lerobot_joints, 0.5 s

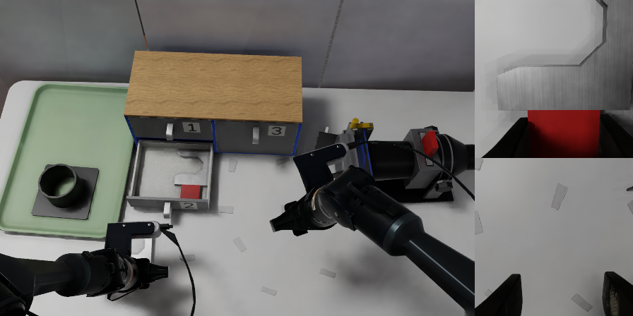R joints 36 88 -60 -7 51 19, 271 -122 161, 22 11 -97, 37 -93 -3, 49. L joints -34 96 -21 40 13 -78, 190 208 13, 21 2 -98, 7 -100 0, 40. Camera -17 -7 956, 44 1 -90, 3 -100 0
{"right_j1.pos": 35.8, "right_j2.pos": 88.1, "right_j3.pos": -59.6, "right_j4.pos": -6.8, "right_j5.pos": 51.1, "right_j6.pos": 19.2, "right_grip.pos": 49, "left_j1.pos": -34.4, "left_j2.pos": 96.4, "left_j3.pos": -21.0, "left_j4.pos": 39.9, "left_j5.pos": 13.0, "left_j6.pos": -77.9, "left_grip.pos": 40}

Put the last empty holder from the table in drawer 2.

{"right_j1.pos": 28.5, "right_j2.pos": 73.1, "right_j3.pos": -46.2, "right_j4.pos": -4.7, "right_j5.pos": 46.5, "right_j6.pos": 4.9, "right_grip.pos": 49, "left_j1.pos": -34.4, "left_j2.pos": 96.4, "left_j3.pos": -21.0, "left_j4.pos": 40.1, "left_j5.pos": 13.0, "left_j6.pos": -78.3, "left_grip.pos": 0}
